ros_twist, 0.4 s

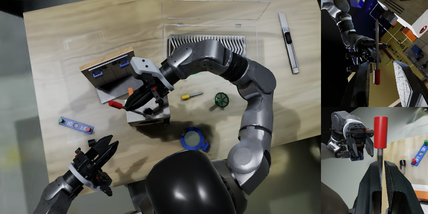R 241 26 223, -14 95 -28, 86 -2 -51, 5. L 190 101 186, 32 -95 -5, 71 27 -64, 26. Camera 100 19 931, 15 -8 -99, -46 -89 0

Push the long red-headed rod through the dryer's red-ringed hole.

right_twist: {linear: {x: -0.026, y: 0.012, z: -0.005}, angular: {x: 0.14, y: 0.02, z: 0.05}}
right_gripper: {position: 0.000}
left_twist: {linear: {x: -0.007, y: -0.010, z: 0.006}, angular: {x: 0.03, y: -0.13, z: -0.10}}
left_gripper: {position: 0.026}
